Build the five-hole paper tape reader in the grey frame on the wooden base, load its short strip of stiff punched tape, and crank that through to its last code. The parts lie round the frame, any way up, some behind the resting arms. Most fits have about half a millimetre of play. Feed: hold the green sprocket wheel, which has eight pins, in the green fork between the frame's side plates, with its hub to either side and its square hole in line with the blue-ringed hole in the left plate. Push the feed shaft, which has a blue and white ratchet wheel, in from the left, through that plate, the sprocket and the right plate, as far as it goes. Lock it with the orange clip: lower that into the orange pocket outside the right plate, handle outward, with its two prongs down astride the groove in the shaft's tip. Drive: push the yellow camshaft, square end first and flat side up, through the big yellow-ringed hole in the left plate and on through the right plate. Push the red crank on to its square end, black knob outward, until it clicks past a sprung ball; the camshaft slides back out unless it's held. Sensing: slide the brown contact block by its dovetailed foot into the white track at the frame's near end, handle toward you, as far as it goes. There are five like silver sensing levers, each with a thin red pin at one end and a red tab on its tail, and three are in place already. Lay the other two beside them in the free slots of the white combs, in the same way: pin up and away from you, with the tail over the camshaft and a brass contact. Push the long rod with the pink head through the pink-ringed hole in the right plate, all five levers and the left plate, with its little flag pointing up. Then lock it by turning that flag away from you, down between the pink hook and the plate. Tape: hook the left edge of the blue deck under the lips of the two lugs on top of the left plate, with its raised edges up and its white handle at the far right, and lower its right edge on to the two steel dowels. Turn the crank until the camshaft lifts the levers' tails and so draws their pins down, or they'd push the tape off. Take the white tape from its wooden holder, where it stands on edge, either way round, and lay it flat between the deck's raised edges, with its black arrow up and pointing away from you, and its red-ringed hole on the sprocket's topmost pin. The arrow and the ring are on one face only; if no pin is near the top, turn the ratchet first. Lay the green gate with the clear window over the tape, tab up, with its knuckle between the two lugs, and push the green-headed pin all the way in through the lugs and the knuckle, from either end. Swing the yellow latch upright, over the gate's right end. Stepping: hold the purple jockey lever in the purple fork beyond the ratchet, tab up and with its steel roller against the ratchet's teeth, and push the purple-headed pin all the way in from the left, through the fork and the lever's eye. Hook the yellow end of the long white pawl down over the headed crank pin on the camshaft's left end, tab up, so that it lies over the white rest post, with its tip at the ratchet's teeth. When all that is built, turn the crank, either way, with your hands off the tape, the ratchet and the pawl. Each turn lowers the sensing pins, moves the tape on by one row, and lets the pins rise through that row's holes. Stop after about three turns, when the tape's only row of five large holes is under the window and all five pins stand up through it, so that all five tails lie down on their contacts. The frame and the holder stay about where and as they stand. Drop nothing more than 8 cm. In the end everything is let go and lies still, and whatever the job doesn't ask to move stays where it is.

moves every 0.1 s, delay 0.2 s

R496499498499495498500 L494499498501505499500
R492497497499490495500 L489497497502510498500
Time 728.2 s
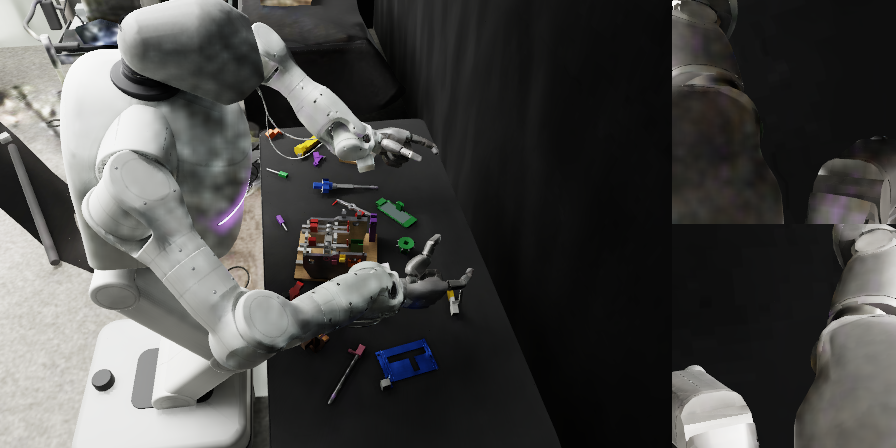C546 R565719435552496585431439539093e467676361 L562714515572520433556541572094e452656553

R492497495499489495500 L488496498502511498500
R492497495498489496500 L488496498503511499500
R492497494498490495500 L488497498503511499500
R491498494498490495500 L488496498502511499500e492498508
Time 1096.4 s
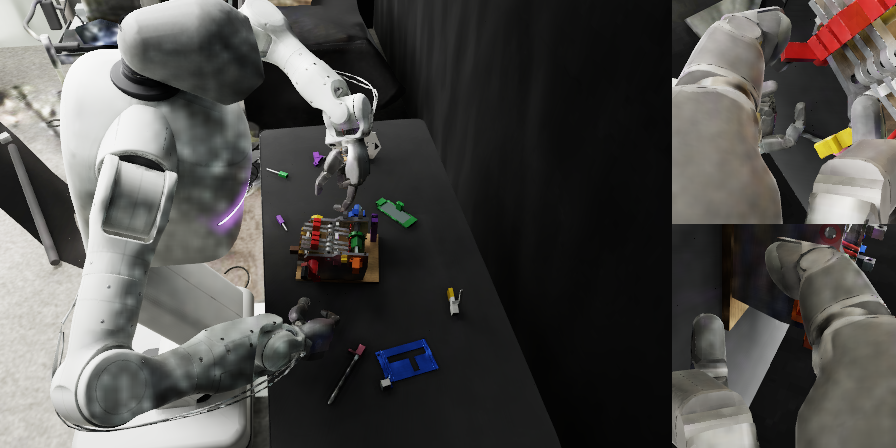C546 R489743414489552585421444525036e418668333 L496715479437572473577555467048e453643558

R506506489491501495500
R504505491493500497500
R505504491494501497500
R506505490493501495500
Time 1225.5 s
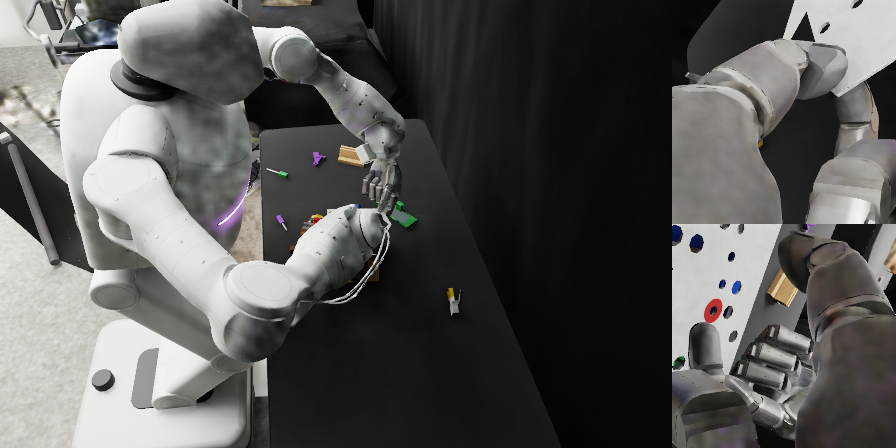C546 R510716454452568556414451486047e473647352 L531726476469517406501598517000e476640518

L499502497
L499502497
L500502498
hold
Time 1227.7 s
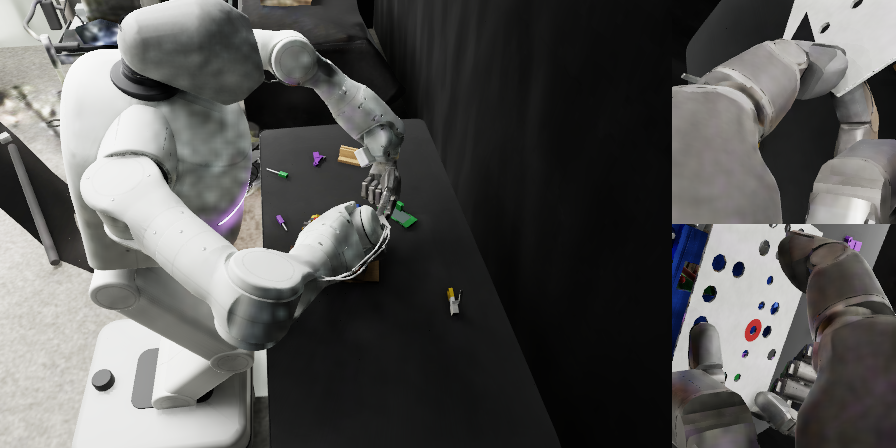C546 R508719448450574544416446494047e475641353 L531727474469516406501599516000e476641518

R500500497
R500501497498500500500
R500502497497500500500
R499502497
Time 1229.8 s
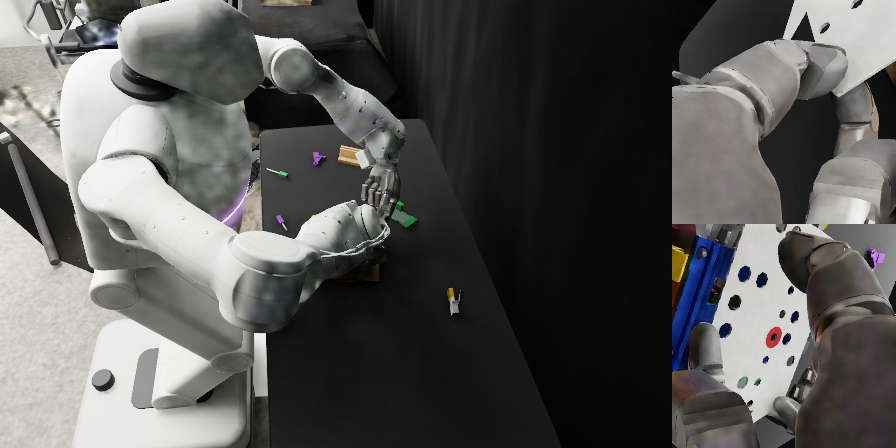C546 R508721445448576539417444498048e477635356 L531730475468514406499599515000e475646518

L500504500
L499502500
hold
hold
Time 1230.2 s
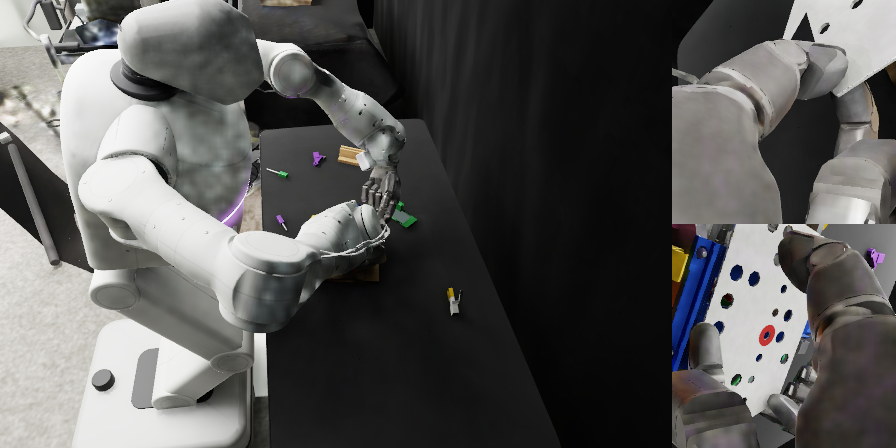C546 R508721445448576539417444498048e477635356 L531731475468514406498599515000e475649517

hold
L501500501499501499500
L501501501498501499500
L499503500
L500500500
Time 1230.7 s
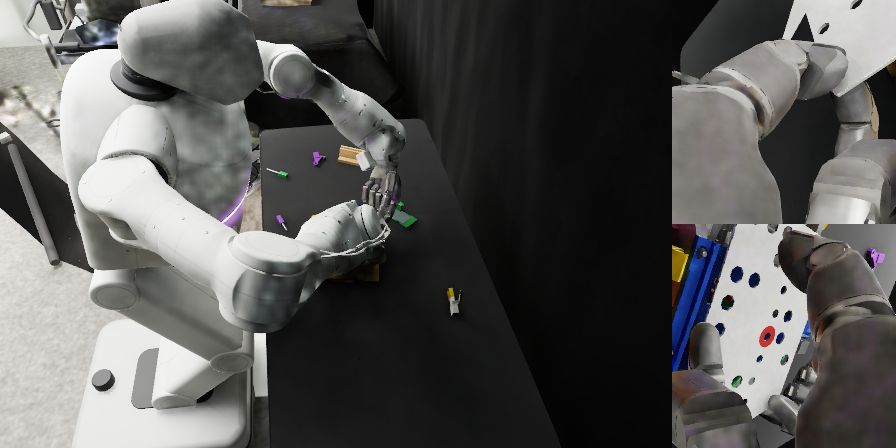C546 R508721445448576539417444498048e477635356 L531731475467513406500599513000e474650517

L500500500
hold
hold
hold
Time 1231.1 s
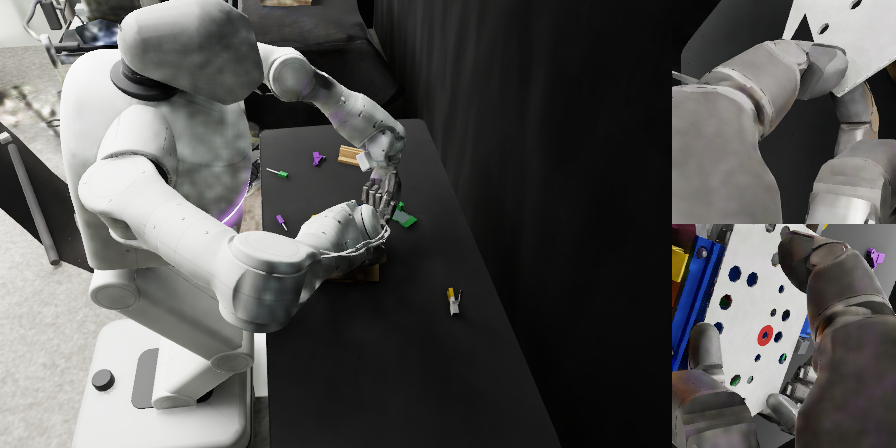C546 R508721445448576539417444498048e477635356 L531732475467512406500599513000e474651517

hold
L499500499
L498499498
L499500499500501500500
L500502501
L499502500
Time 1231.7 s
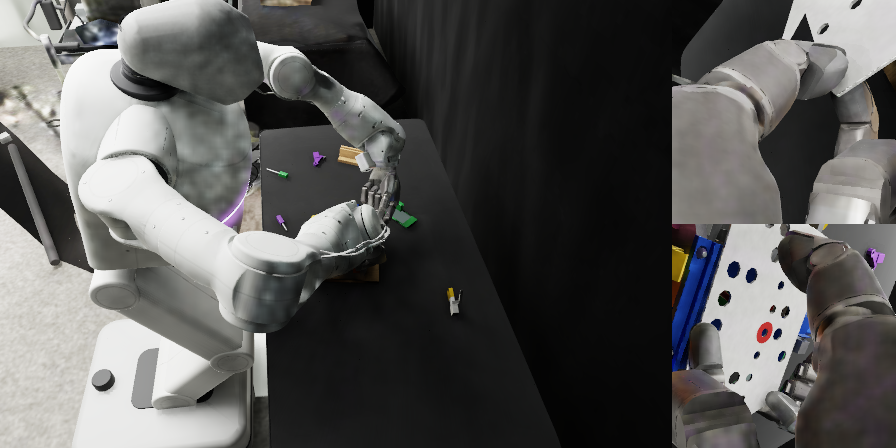C546 R508721445448576539417444498048e477635356 L531731475467512406500599513000e474651517

hold
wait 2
L501500499
L501501499499500500500
L500503499
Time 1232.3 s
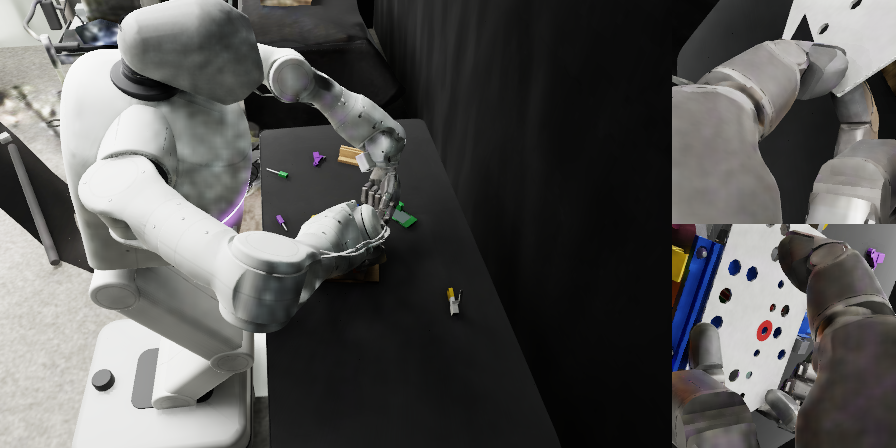C546 R508721445448576539417444498048e477635356 L531732475467512407499599513000e474652516

L499503499
L500502499499500501500
L500502500e496510498
L499503500
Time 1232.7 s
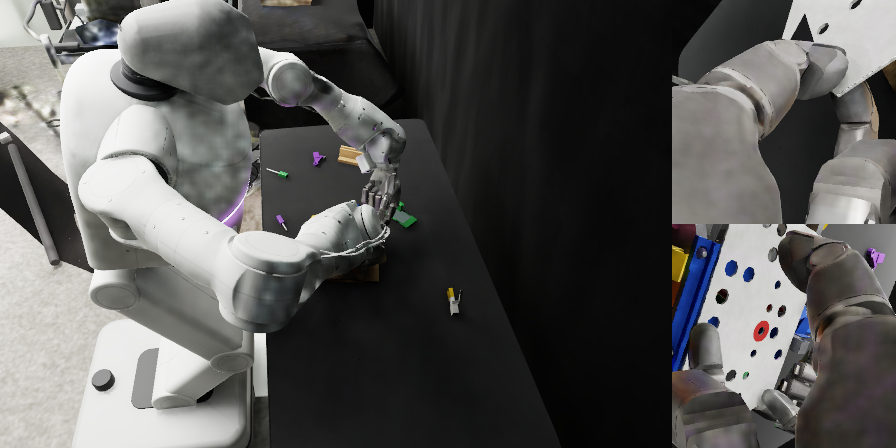C546 R508721445448576539417444498048e477635356 L531733474467511406499599512000e473655516

L500503501499500500500
hold
hold
hold
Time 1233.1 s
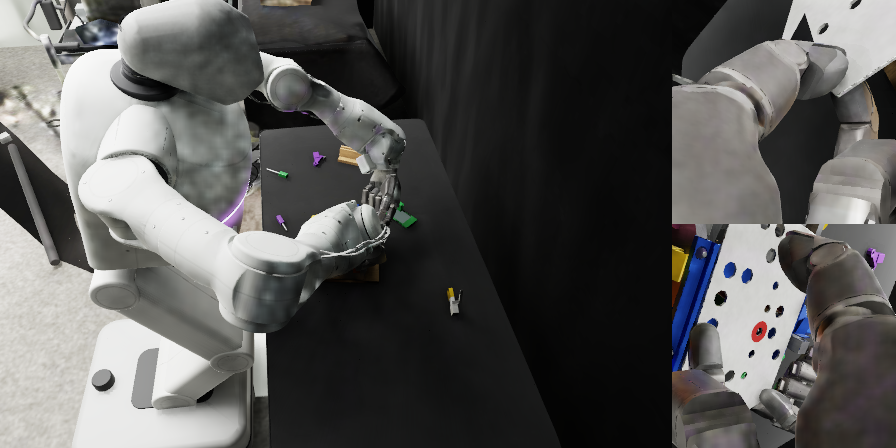C546 R508721445448576539417444498048e477635356 L531733474467509406499599510000e472657515

hold
L500501501
L500500501
hold
hold
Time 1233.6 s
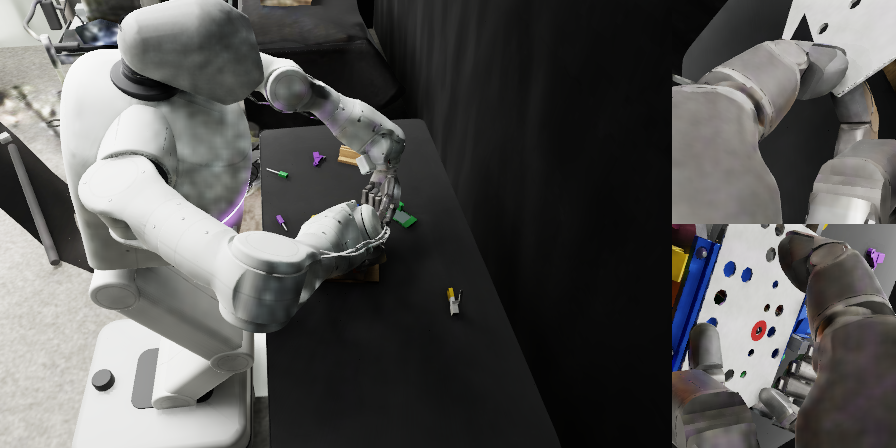C546 R508721445448576539417444498048e477635356 L531733474467509406499599510000e472657515

hold
hold
L500501501500500500514
L500501501500500500507
L500500501500500500505
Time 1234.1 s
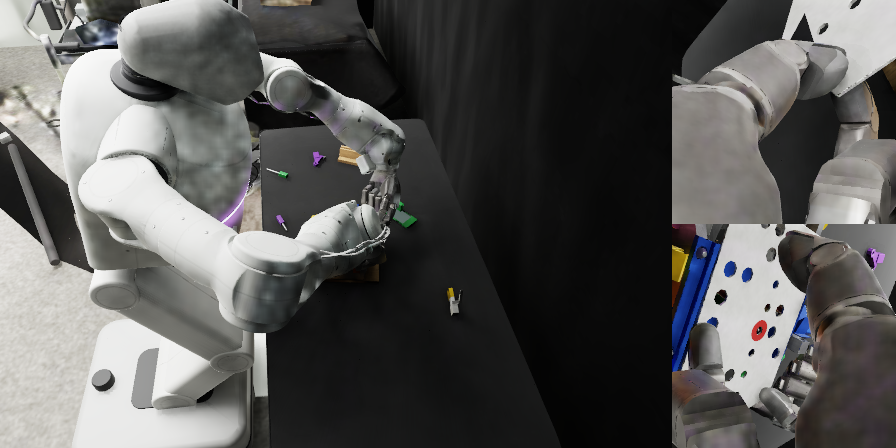C546 R508721445448576539417444498048e477635356 L531734475467510406499599511003e472657515

hold
L500499501500500500507
L500499501500500500506
L500499500500500500510
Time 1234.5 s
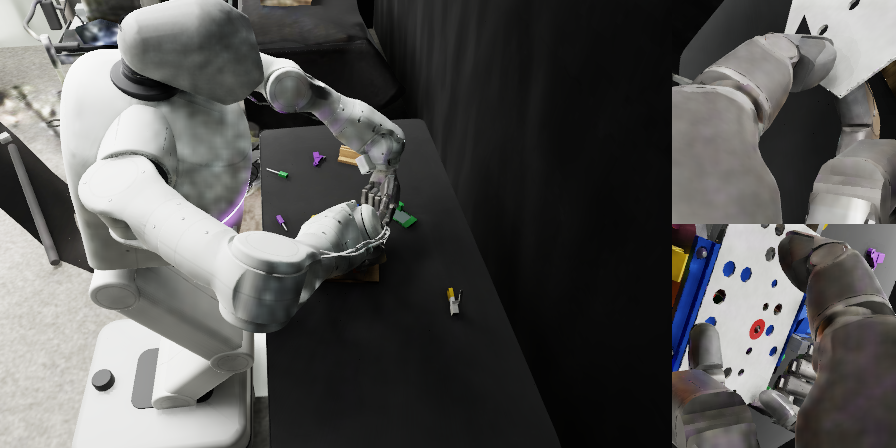C546 R508721445448576539417444498048e477635356 L531734475467510406499599511009e472657515

L500500500500500500508
hold
hold
hold
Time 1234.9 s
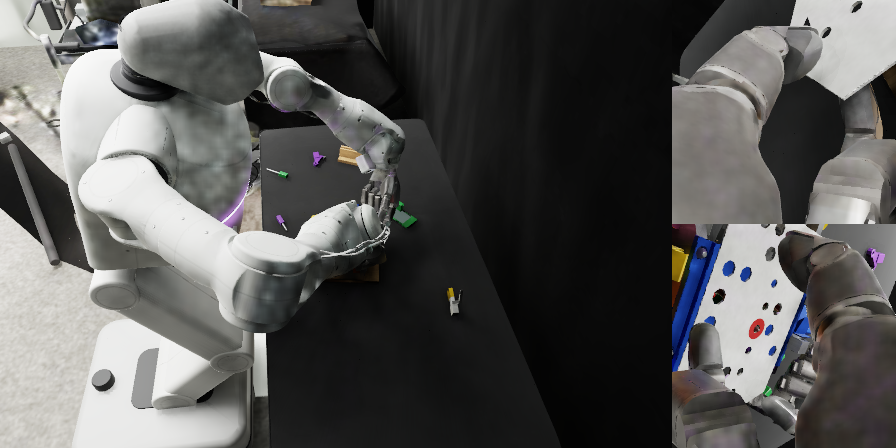C546 R508721445448576539417444498048e477635356 L531734475467510406499599511019e472656515

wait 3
L501500504500500499500
L501500508501500497500
L501500512503500496500
L503498514503500496500
L502498508502500497500
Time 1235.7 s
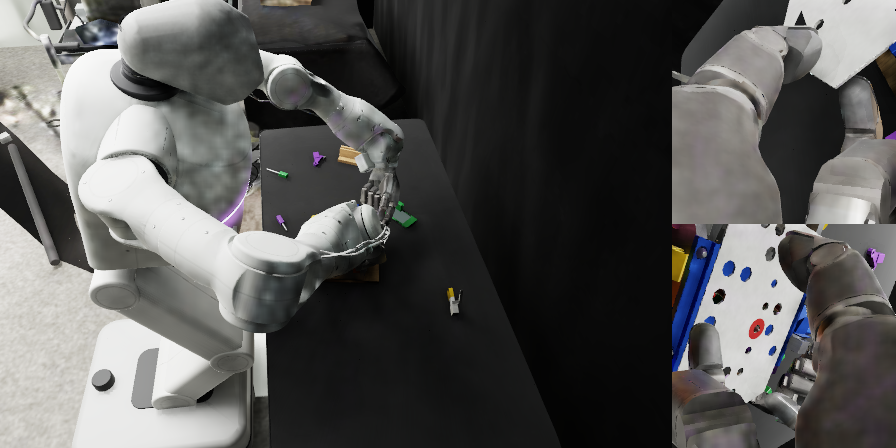C546 R508721445448576539417444498048e477635356 L531734477467512406501599512019e473655516

L502497508502501497500
L503495512503501496500e502487509
L502497509502500497500
L503494508502500496500
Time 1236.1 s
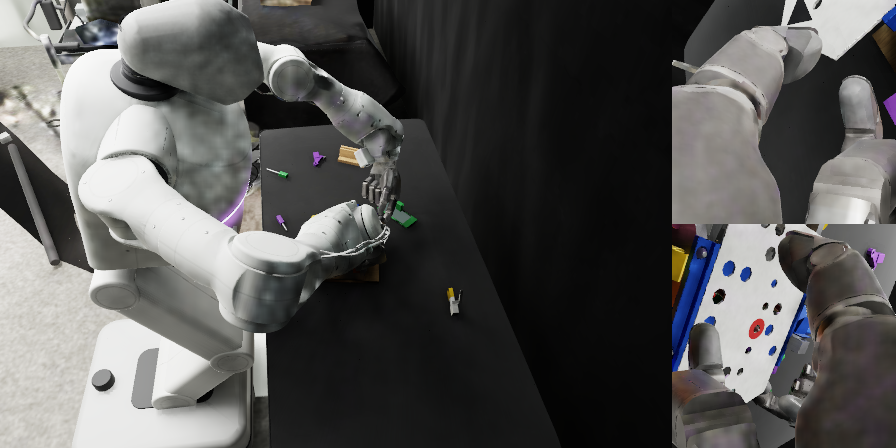C546 R508721445448576539417444498048e477635356 L531733482467518407507598517019e474649518

L503491510504500495500
L505492512506498494500
L504497513508496494500
L504498514509496495500
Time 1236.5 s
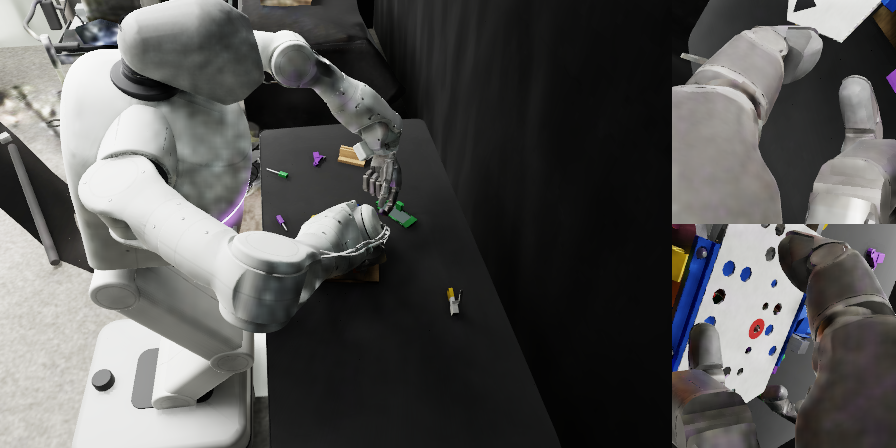C546 R508721445448576539417444498048e477635356 L532730486469524408513597521019e475642521

L504499514510497494515
L504501513510497493515e499481507
L504501512509497493507e499484507
L504502513508498493500
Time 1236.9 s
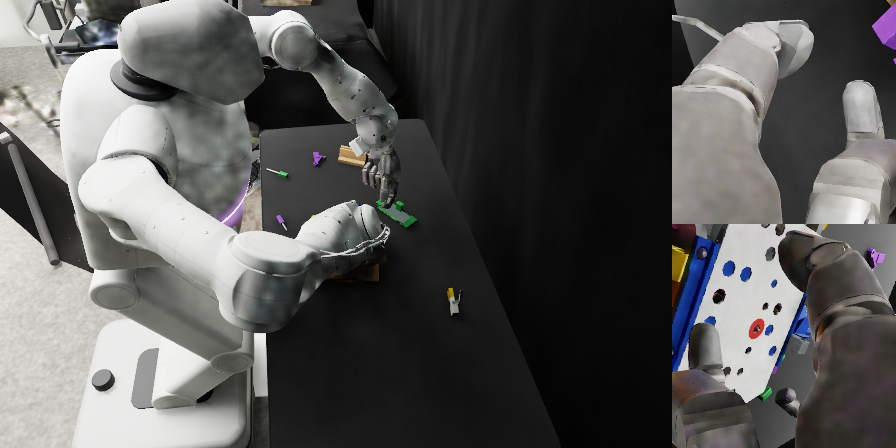C546 R508721445448576539417444498048e477635356 L534731492477542412521590537032e476631522

L503503513508500492500
L503503512508499492500
L502501507505499496500
L502503507504501495500
